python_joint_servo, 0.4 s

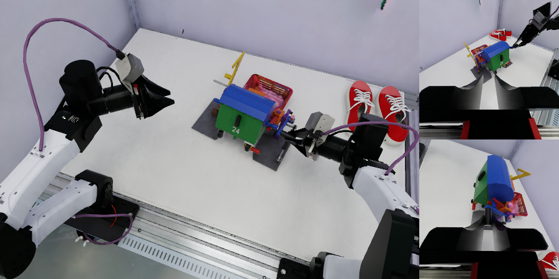R joints 3 78 39 6 -68 -50, 310 -140 156, 26 94 -22, 93 -19 32, 18. L joints 1 39 33 0 48 5, 251 183 260, 67 -74 -7, -74 -67 0, 28. Camera -153 -67 800, 50 17 -85, 33 -94 1
right.servo_j([0.052, 1.363, 0.683, 0.100, -1.179, -0.877])
right.gripper.move(0.018)
left.servo_j([0.014, 0.684, 0.573, 0.007, 0.841, 0.082])
left.gripper.move(0.028)

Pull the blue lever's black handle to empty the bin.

right.servo_j([0.004, 1.448, 0.895, 0.077, -1.205, -0.975])
right.gripper.move(0.000)
